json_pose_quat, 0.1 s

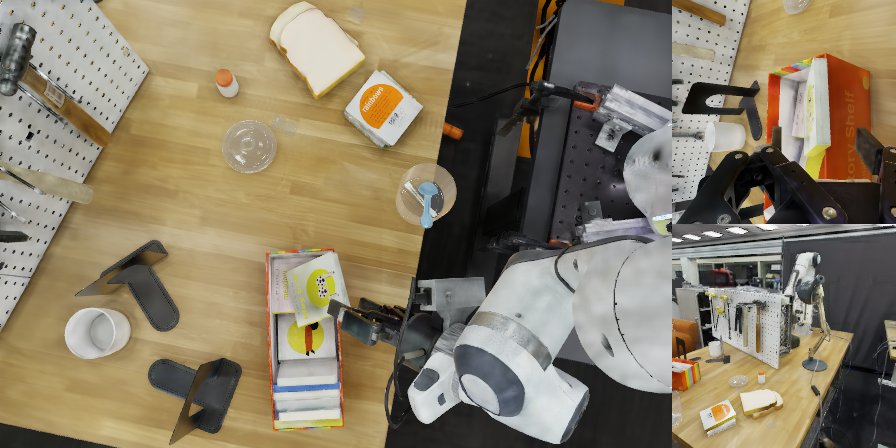R 439 291 124, 79 -21 -57, -61 -18 -77, 66. Camera 455 297 1063, 3 -13 -99, -98 -21 0
{"arm": {"position": [0.439, 0.291, 0.124], "rotation": [0.216, -0.651, 0.602, -0.409], "gripper": 0.066}}

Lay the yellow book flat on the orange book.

{"arm": {"position": [0.445, 0.291, 0.113], "rotation": [0.214, -0.653, 0.601, -0.408], "gripper": 0.025}}
